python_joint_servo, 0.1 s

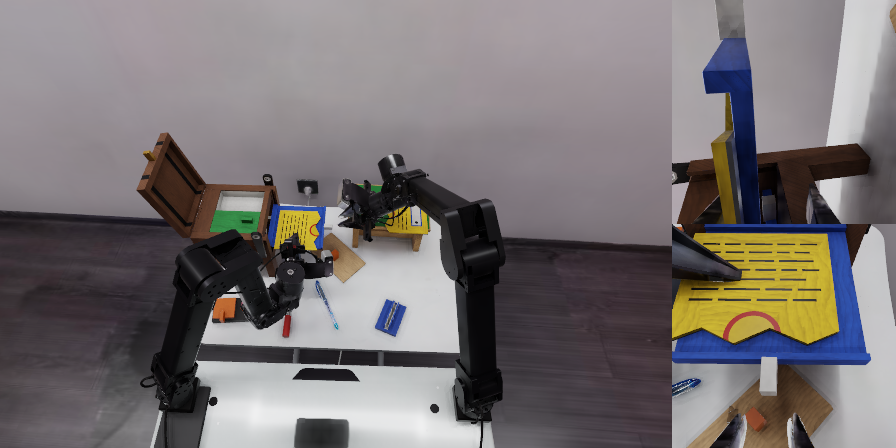R joints 19 123 92 -36 -47 -61, 412 -30 159, 1 78 -62, 100 -1 0, 22. L joints -46 121 33 74 -45 80, 370 91 118, 98 -1 -21, -21 0 -98, 35. Camera -185 -49 1007, 57 4 -82, 3 -100 -2
right.servo_j([0.339, 2.140, 1.600, -0.621, -0.824, -1.056])
right.gripper.move(0.022)
left.servo_j([-0.806, 2.112, 0.580, 1.292, -0.793, 1.395])
left.gripper.move(0.035)

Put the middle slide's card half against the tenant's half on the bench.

right.gripper.move(0.023)
left.servo_j([-0.856, 2.109, 0.524, 1.296, -0.834, 1.376])
left.gripper.move(0.034)
